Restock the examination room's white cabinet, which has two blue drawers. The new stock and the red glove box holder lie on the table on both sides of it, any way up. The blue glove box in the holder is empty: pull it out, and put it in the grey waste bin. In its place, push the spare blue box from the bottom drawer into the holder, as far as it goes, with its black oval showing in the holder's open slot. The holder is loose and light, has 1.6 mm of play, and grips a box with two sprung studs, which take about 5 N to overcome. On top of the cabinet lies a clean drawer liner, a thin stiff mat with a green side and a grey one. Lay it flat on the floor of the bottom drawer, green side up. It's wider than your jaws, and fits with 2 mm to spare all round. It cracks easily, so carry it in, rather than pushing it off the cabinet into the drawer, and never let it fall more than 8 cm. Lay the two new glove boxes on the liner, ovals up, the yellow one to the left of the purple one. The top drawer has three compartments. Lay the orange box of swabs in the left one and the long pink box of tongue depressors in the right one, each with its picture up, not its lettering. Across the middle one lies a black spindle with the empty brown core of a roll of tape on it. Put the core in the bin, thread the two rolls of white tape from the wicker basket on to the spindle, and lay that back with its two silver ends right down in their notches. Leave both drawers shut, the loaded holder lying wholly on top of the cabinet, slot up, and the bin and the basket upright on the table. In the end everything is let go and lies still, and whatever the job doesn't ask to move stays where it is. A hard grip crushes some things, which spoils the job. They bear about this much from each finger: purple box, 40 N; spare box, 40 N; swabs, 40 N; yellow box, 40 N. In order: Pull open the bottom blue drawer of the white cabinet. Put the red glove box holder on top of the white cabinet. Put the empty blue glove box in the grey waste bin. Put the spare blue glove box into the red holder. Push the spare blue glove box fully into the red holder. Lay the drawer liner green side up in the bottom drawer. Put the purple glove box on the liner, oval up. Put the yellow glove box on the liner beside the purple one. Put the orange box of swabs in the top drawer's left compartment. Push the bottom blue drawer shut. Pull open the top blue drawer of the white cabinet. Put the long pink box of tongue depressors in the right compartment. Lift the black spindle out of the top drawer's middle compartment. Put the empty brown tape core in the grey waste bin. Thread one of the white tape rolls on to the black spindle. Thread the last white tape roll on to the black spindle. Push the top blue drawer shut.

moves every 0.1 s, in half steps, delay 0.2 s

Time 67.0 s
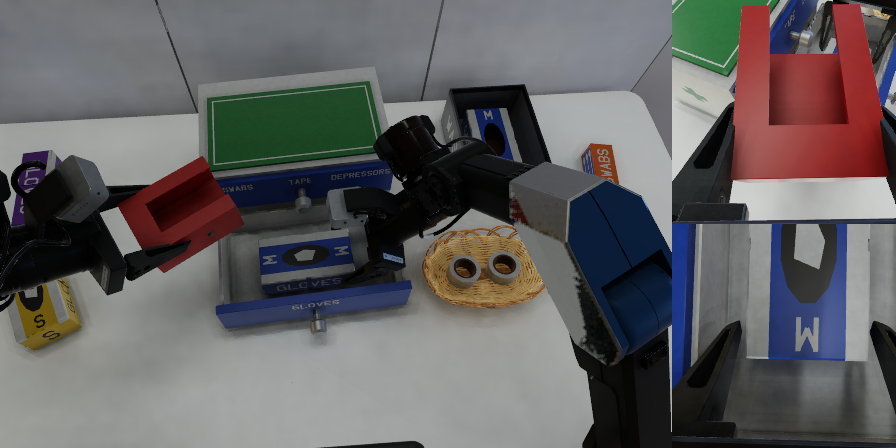C561 R502660326433574490485500599082 L456618318572544554557508418076

R502504500500502500486
R502502500500500498489
R502502500500500498489
R502504500500500498489
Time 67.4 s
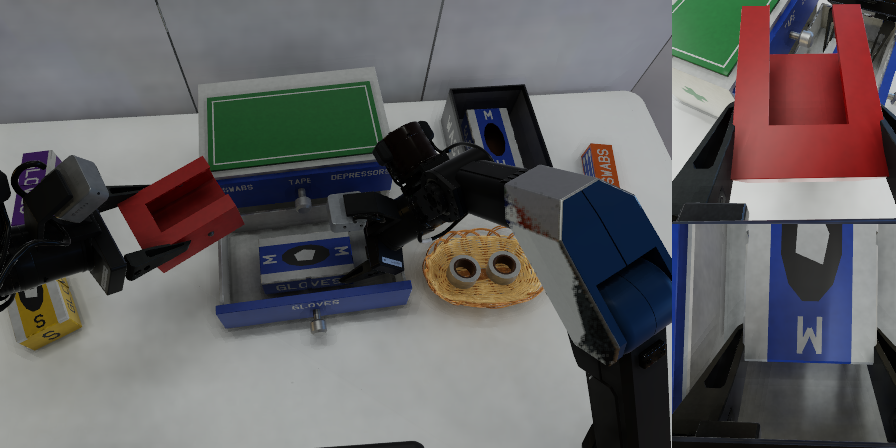C561 R502661326433574490485500599068 L456618318572544554557508418076

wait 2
R502478502
R504456500
R508432501500500504490
R510416503504500506490
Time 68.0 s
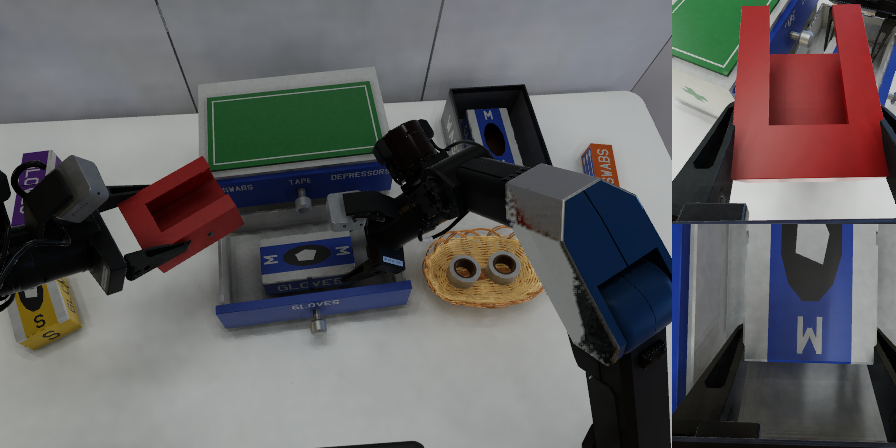C561 R503658325435575488485502599068 L456618318572544554557508418076

R506438504506500506490
R524450498509498515490
R545454487509496519490
R547458489507500517490
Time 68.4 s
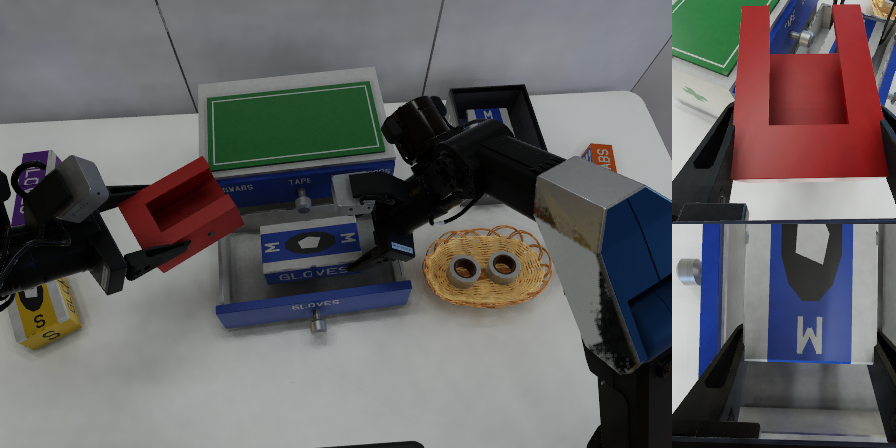C561 R505648325432573490483498599068 L456618318572544554557508418076

R549458488511500519490 L515510491500506502490
R557464482512498523490 L527522482502512502490
R549472484509500519490 L525520484502512502490
R537476491507502513490 L534526478504514502490
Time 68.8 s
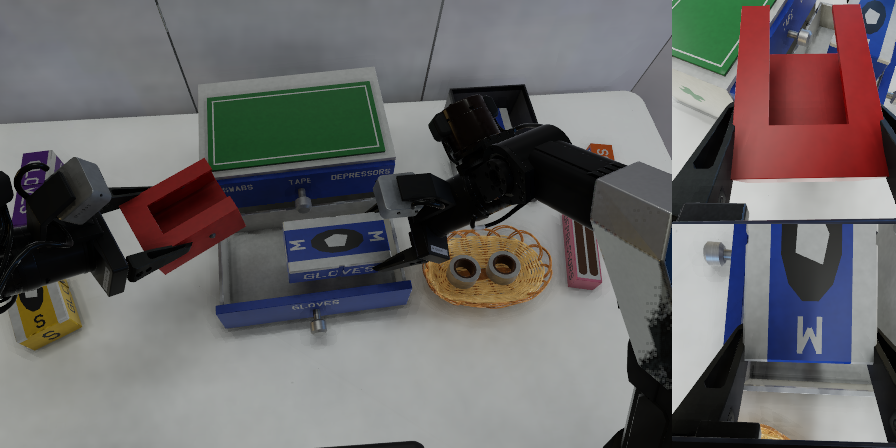C561 R517642322423564493482489598068 L459620317573544552554509416076

R527480492505500512490 L546532471506518504490
R523480492505498510490 L544534469504518504490
R514486497504500506490 L538528475502516502490
R502488498 L534524480502514502490
